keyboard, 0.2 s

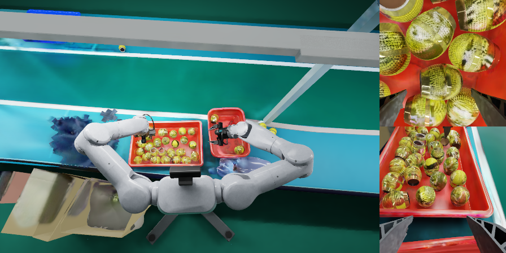R 114 1149 351, -71 69 9, 1 -12 99, 66. L -303 1238 386, -6 100 7, -99 -5 -10, 77. Camera 1310, -1 94 34, 100 1 0

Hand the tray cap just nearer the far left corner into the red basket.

L> a3 f24 w1
